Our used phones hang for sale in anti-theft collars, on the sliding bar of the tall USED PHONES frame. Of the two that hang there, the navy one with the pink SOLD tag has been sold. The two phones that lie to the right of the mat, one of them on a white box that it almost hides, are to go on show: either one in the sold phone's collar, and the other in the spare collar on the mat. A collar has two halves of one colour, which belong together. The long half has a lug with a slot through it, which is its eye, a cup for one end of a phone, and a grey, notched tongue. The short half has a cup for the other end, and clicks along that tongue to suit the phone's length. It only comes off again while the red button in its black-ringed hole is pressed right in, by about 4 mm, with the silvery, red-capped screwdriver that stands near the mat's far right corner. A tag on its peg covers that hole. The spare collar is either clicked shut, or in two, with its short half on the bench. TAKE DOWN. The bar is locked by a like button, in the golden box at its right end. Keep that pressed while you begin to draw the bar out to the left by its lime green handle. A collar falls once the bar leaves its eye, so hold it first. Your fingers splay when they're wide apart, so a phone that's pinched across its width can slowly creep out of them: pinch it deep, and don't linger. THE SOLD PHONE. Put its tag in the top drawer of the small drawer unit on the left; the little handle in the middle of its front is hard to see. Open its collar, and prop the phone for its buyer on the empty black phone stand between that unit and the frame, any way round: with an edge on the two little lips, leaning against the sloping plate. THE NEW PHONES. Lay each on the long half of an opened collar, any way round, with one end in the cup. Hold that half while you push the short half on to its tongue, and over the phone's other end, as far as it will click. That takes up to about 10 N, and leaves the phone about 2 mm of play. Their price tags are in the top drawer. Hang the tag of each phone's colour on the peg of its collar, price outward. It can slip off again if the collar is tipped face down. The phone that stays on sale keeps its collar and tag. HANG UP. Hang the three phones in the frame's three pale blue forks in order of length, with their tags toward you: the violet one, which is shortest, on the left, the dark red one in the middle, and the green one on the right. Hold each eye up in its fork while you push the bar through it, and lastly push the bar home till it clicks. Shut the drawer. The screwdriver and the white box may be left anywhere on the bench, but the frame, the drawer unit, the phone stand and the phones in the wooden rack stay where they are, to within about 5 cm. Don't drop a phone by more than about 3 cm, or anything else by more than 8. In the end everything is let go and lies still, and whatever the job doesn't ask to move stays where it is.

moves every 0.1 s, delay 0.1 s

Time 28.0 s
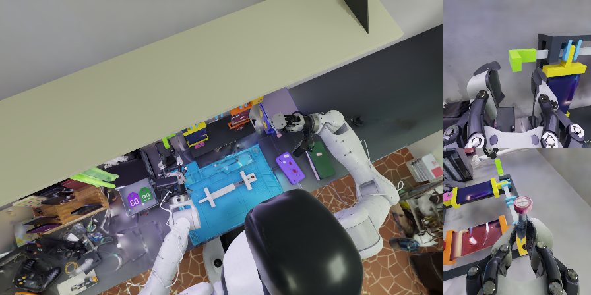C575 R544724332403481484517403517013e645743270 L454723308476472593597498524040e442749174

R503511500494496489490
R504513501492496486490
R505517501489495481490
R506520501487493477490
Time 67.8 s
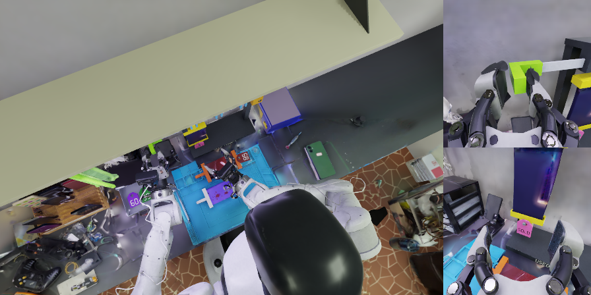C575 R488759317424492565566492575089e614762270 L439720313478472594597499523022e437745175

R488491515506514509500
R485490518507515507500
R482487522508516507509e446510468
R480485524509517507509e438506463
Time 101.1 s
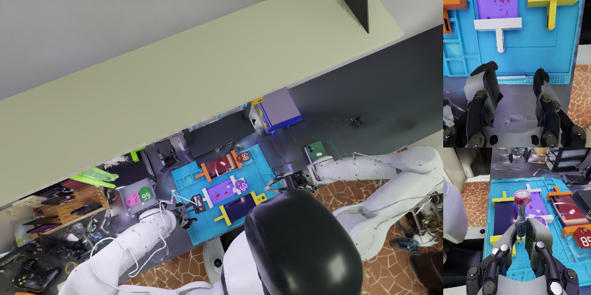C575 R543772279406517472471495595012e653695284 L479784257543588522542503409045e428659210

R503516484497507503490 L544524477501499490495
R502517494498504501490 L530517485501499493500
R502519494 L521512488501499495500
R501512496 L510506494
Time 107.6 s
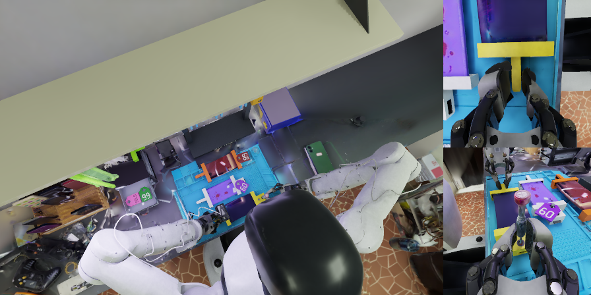C575 R543788274402509480479497598012e644710293 L503803252553581525543499410013e425685226

R502504500 L494501497
R502504500 L494501497
R502504500 L495500498
R502504500 L495500498
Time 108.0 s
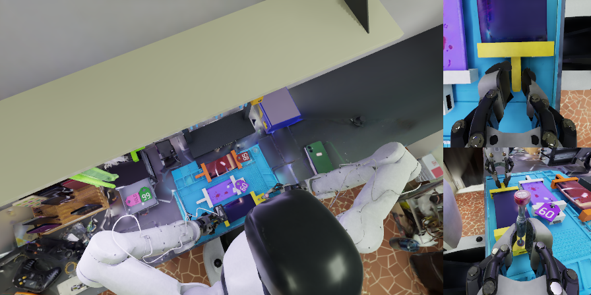C575 R543788274402509480479497598012e644710293 L502803251553581525543499410013e424684224

R502504500 L494500498
R502504500 L494500497
R502504500 L496500498
R502504500 L496500498
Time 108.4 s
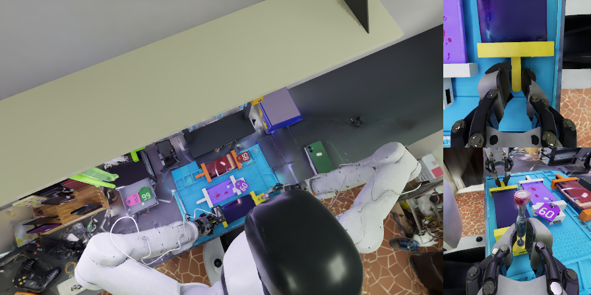C575 R543788274402509480479497598012e644710293 L500803250553581525543499410013e424683223

R502504500 L495500498
R502504500 L494500498
R502504500 L496500499
R502504500 L496500498
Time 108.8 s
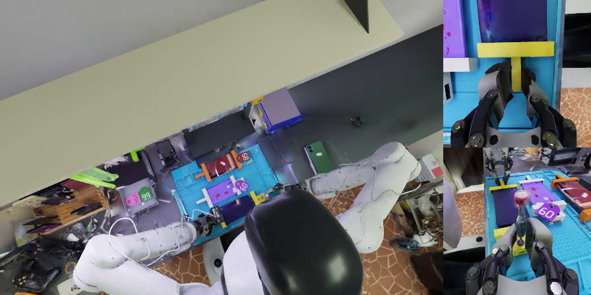C575 R543788274402509480479497598012e644710293 L498803249553581525543499410013e423683222

R502504500 L494500498
R502504500 L494500497
R502504500 L496500498
R502504500 L496500498
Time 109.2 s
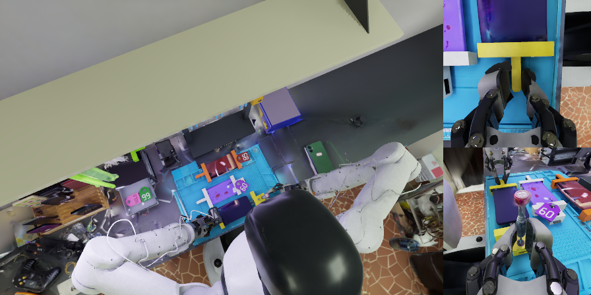C575 R543788274402509480479497598012e644710293 L497803249553581525543499410013e423682221

R502504500 L495500498
R502504500 L494500498
R502504500 L495500498e497500493
R502504500 L496500498e497501493
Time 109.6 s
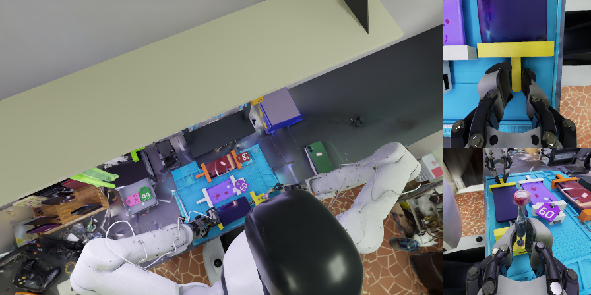C575 R543788274402509480479497598012e644710293 L495803248553581525543499410013e422682220

R502504500 L496500499
R502504500 L497500499
R502504500
R502504500
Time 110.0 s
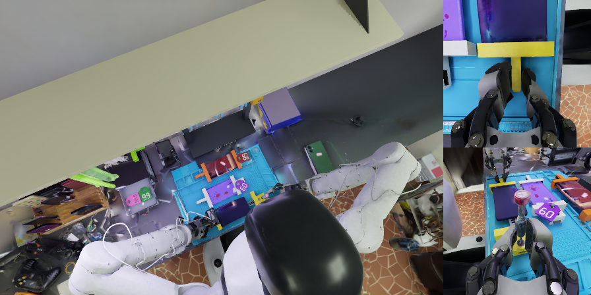C575 R543788274402509480479497598012e644710293 L494803247553581525543499410013e422682218

R502503500
R502503500
R501504500
R501504500
R502504500
R502498500 L500500500500500500522
R502492500 L500500500500500500522
R501481501 L500500500500500500518
R499472501
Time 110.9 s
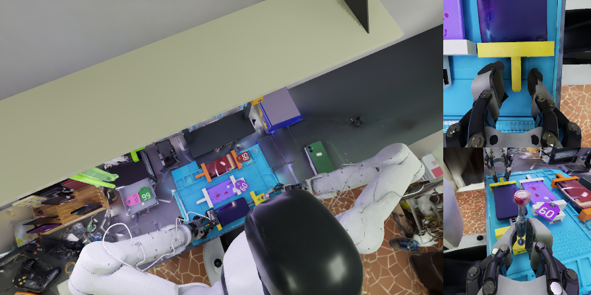C575 R544787274403511479479498598012e647708291 L494803247553581525543499410032e422681218

R494472504501498501490 L497494499
R490476506501496501490e513494485 L493489497
R484486509502492501490e496497505 L493483496500500501500
R480493511502490501490 L493479496500500502500
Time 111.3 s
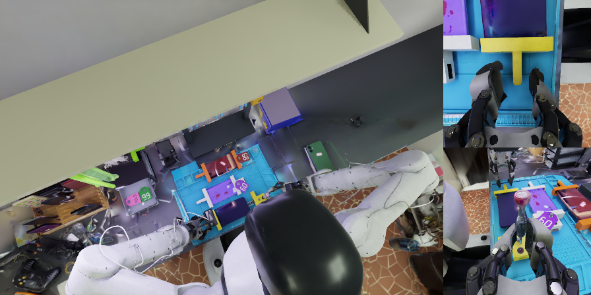C575 R542779274404512475474498597012e651704286 L491800247553581525543500410034e422679216

R473498513501484500490 L505484502498500505506
R466500515501479499490 L515491507497500507506
R468501517503480498490 L531492513496501510528e512500528
R475501515503483497490 L539494515494501513525
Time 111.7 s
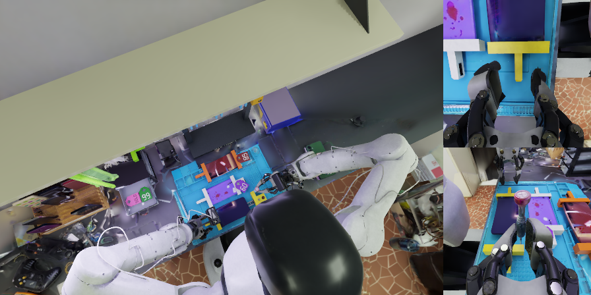C575 R531778279413514453452498588012e637702299 L493796248544587522545500411044e424673218

R486502516505486494490 L547493516494502512540
R491501518507488493490e483492508 L546493516494503512528
R499500519509492492490e495489502 L536495513496503509526
R504500519509495491490 L525496511498502506513e520509524
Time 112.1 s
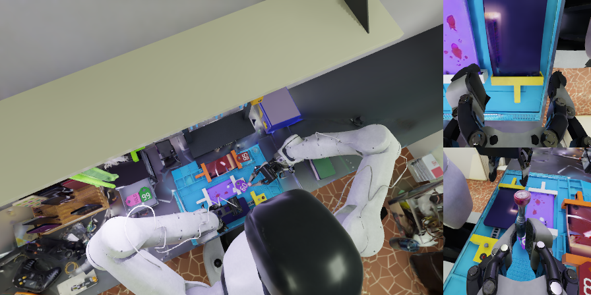C575 R526781284426526439436498577012e626699305 L508795255527595513544500410089e435675235

R512500518510496489490 L512499504499500503507e507508510
R517500518511497488490 L506499502
R524500521514498485490
R529501525517498483490
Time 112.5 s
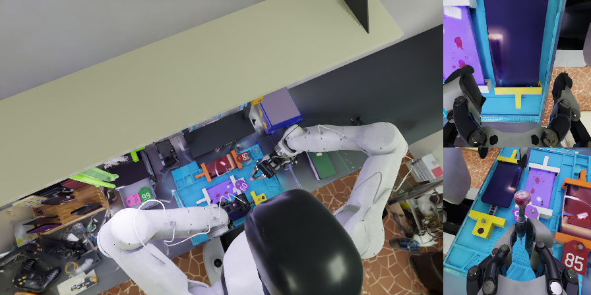C575 R533784292436549441432499573012e627691304 L513795257523597512544501410099e439677240

R533500529520498480490e516474487
R536501531521498478490e512474487
R535499531522498478490
R536500531522497478490
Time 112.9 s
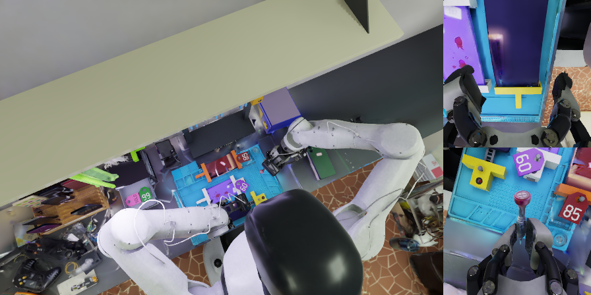C575 R549787305458581459430500571012e631681300 L513795257523597512544501410099e439677240

R536501530521497478490
R536502530521498478490
R530502523517497481490
R524502518513497484490
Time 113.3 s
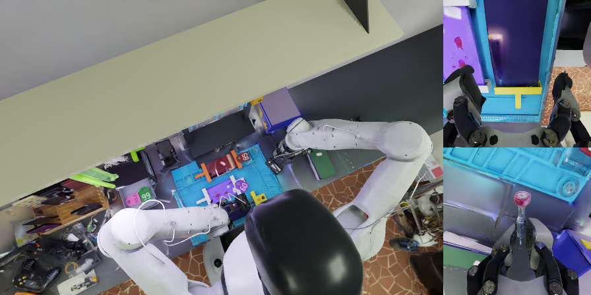C575 R565790319489598486428502570012e626670298 L513795257523597512544501410099e439677240

R519507514510498488490
R515511511508499491490
R510521504505499494490
R505528500502499496490
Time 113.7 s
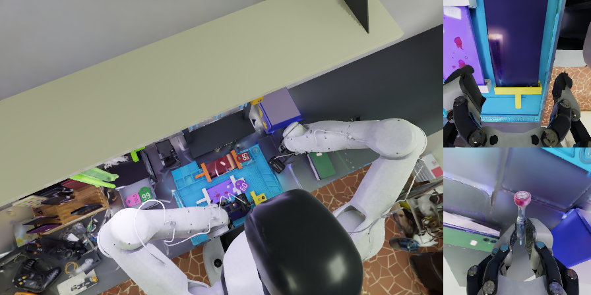C575 R573794326506600501428503569012e620668300 L513795257523597512544501410099e439677240

R503533498
R500535498e496529513
R499527497e501525509
R499519497
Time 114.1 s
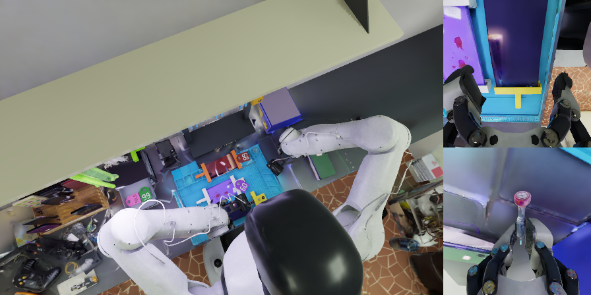C575 R575807326509600502427505568012e616676305 L513795257523597512544501410099e439677240

R498509499
R498503498
R497500499
R497500499
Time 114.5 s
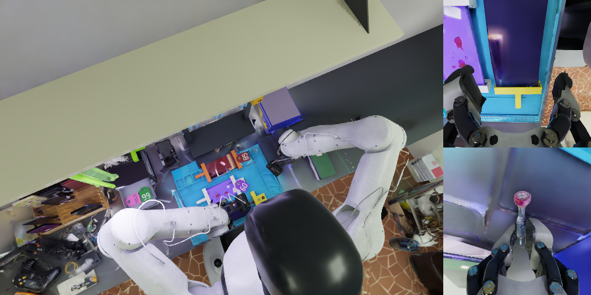C575 R575810326509600502427505569012e616679306 L513795257523597512544501410099e439677240

R497500499
R497500499
hold
hold
hold
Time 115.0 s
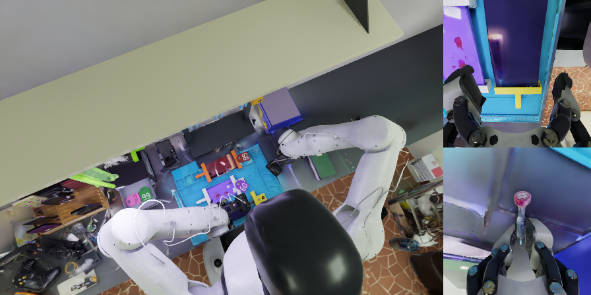C575 R574810326509600502427505569012e616679306 L513795257523597512544501410099e439677241

hold
R500500500500500501525 L504506502
R500500500500500501525 L508511504
R501500499500500500519 L511517507
L513520508
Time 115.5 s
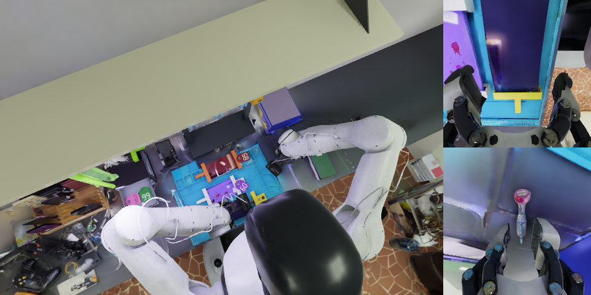C575 R574810325508600502427504568035e616679306 L516799258523597512544501410099e441681243

R501492500 L509521505
R500485501 L504520502
R500472501 L500515501
R501462501 L499510500
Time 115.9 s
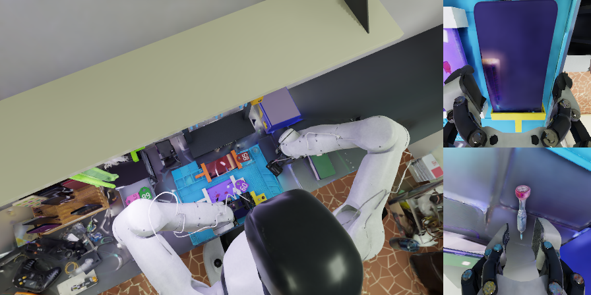C575 R574804325508600501427505568035e619676304 L518806259523597512544501410099e444687247

R504464501499497501500 L499504501500500500470e497507499
R509470500498493501500e527489484 L499502501500500500470e497504498
R513482498497491501500e526496486 L500500501500500500481
R514490498496489502500 L500500501500500500482
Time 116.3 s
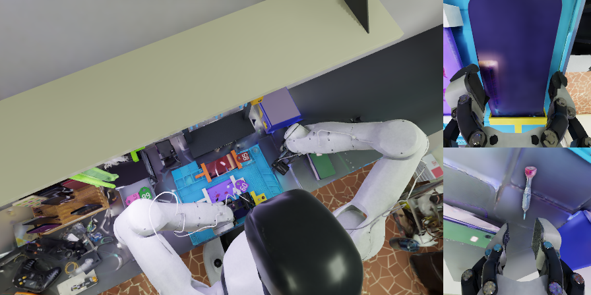C575 R577793324508600500422506562035e625670299 L518807259523597512544501410088e444688247

R518496496495487502505 L501500502500500500482
R519499496495487502505e512495490 L501500502500500500482
R525500493492483502518e510492489 L507500505
R533500494491477501516 L513500507
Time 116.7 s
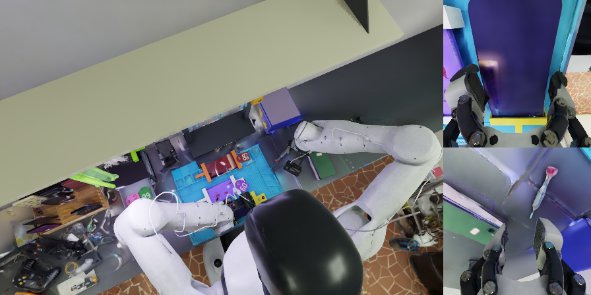C575 R583791321505600493410508543042e633670294 L518807259523597511544500410088e444689247

R539501493490475502526 L512497506
R541501491489473502519e494483493 L508494503
R544500491489472501528e488482497 L504483502
R546499493489471500519 L502472501
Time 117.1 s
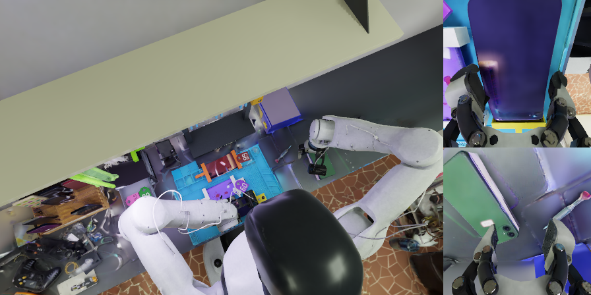C575 R598792316507598480400507503073e634666291 L522805261523597511544500410088e446689249

R539500494490476500522 L501473501e489486490
R532501495492480500513 L501478501e490491491
R523501495494486500512 L502488500
R517501496496491500506 L501495500
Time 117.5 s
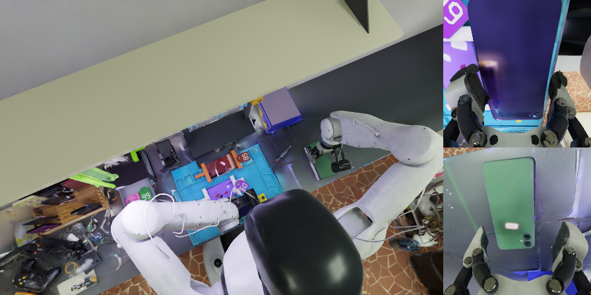C575 R612791312514595471405504468099e631663291 L522796261523597512544501410088e443684246

R509501498498496500500
R504501499
hold
hold
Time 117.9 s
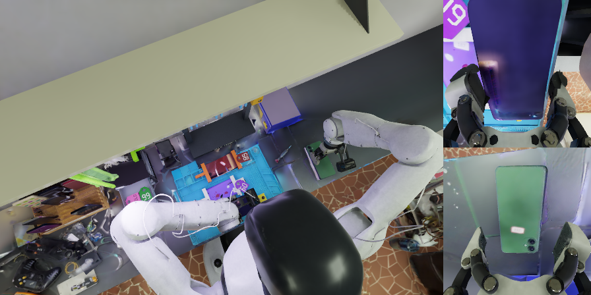C575 R615791312515594469407503463103e631664292 L522796261523597512544501410088e442683245

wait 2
R501506499 L497495503501497499490
R501512499 L494490506502495498490
R501521498 L488478513505488494490
R501527497 L482468518506482491490
R501525497 L477467520507480492490
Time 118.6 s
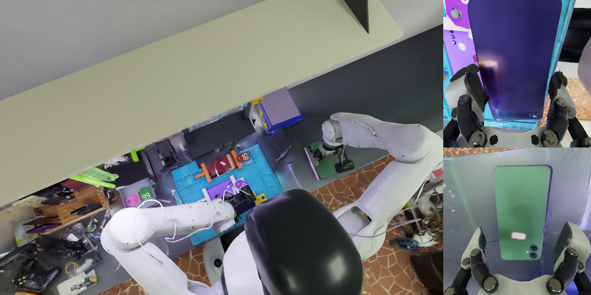C575 R616797311515594469407503463103e631667294 L518789265526595518554501416088e436681239

R500519498 L477470520509481492490
R500510500 L476477518510482493490e472506457
R500504500 L474483516510482494490e475511459
R499501501501500500463 L474488515510482495490
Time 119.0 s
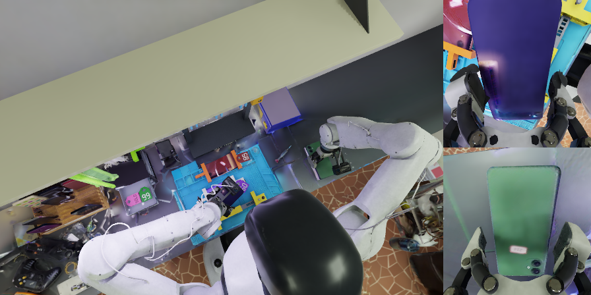C575 R616804310515594469407503463103e631672297 L507777274528588538576504435088e424680222

R499501501501500500463 L472492515511481496490
R499500500500500500475 L465496519513478495490
R499500500500500501482 L460498522515476495490
R499498500500500501482 L456497520516474495490
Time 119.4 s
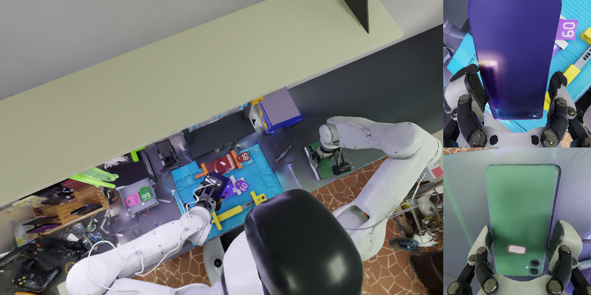C575 R616804311516594469407503463086e631672297 L492772284519577561592508461088e418686208

R499497500500500500482 L457494516517474495490e492533466
R500486501 L456492517517474495490e495535470
R500476500 L457492518517474494490
R500476502 L452495530518476496490
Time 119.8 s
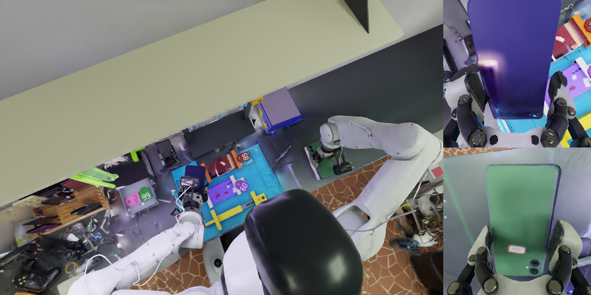C575 R616801310515594469407503463086e631670296 L472767292496557582600506500088e415698197

R500481501 L449498539519478498490
R500490501 L451500549517484501490
R500496501 L455502554514489503490
R500499500 L460500555513492503490e510528520
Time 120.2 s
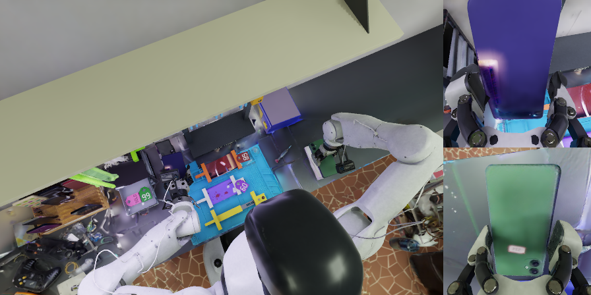C575 R616795311515594469407503463086e632665293 L451765308474535590596500528088e417709199

L462501551512493504490e512527519
L472505542507496503490
L480506536504498502490
L487503527
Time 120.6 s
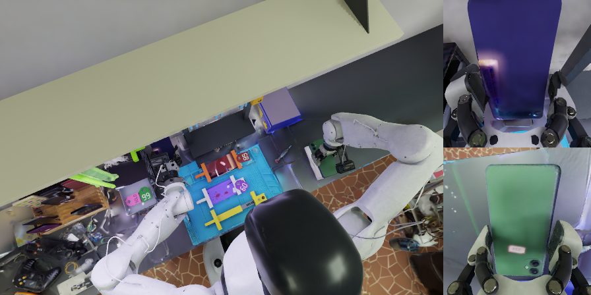C575 R616795311515594469407503463086e632665293 L439766326467522592594499534088e421717207

L490501520
L495500510
L498499504
hold
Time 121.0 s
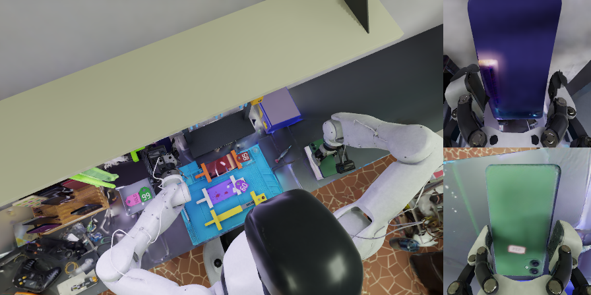C575 R616794311515594469407503463086e632665293 L436767333466521592594499535088e423719212

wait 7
L500502500
L500504501
L500505501
L500505501
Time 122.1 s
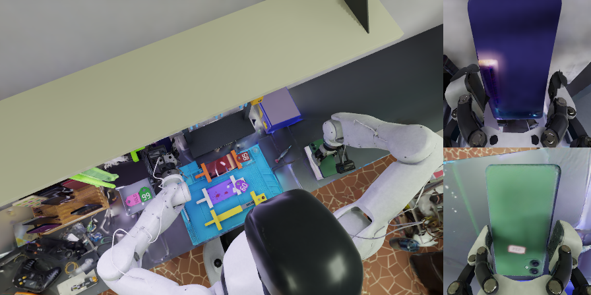C575 R616794311515594469407503463086e632665293 L436768333466521592594499535088e423720212

L500506500
L501506500
L501504500
L501503499
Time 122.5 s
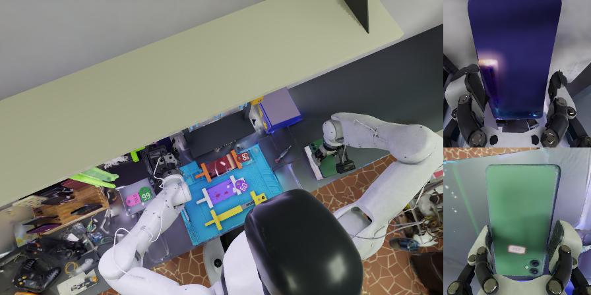C575 R616794311515594469407503463086e632665293 L436770333466521592594499535088e424721213

L501504498
L501505498
L501505498
L501505498
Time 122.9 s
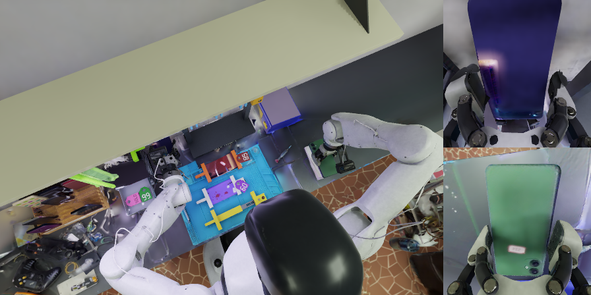C575 R616794311515594469407503463086e632665293 L436771333466521592594499535088e424721213

L501504498
L502505497
L502507497
L501506497
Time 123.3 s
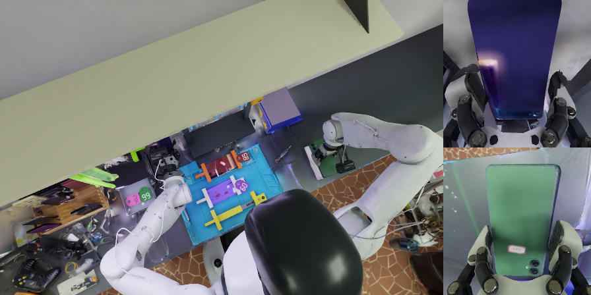C575 R616794311515594469407503463086e632665293 L436771332466519592594499535088e424722212

L500500500500500500490
hold
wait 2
R491500494500504500490 L500501499500500500514
R481500489500509500490 L500501499500500500514
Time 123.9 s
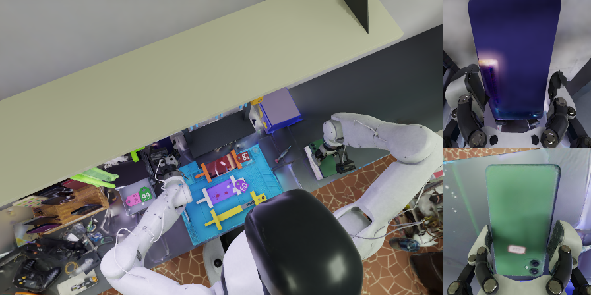C575 R615794310515594468406504466086e632665292 L436771332466519592594499535089e424722212

R470500485500512501490 L500501500500500500511
R464500482500515501490
R451500473500520501490 L501501497
R441499468500524501490 L502500495
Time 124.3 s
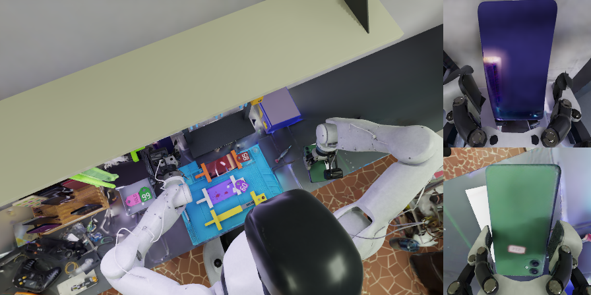C575 R603795304509594466401504486086e633666292 L436771332466519592594499535100e424722212

R435499463500525502490e506513504 L506497485
R435500463500526501490e501516508 L510494476
R437500461499526500490 L516494471
R437500461499525501490 L520494470
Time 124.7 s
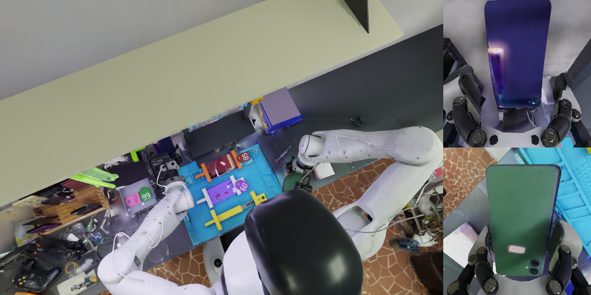C575 R576794292494594467404503526086e633671295 L439769325465518592593499536100e423722208

R437500460499526501490 L516496477
R438500460499526500490 L511498485
R441500459499525499490 L505499493
R441500459499524499490e453526523 L502500498
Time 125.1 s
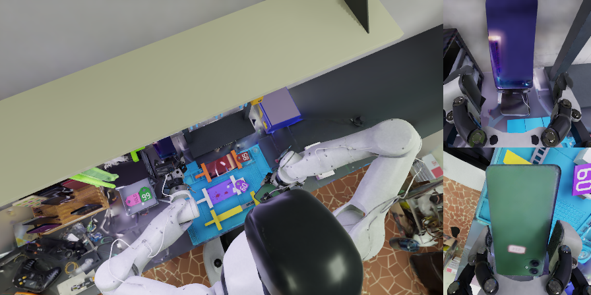C575 R549794279480594473423502564086e621676303 L444768318466519592594499535100e421721204

R446500462499521500490e456534520
R449500463498520501490
R459505470498514500490
R465509476499508501490
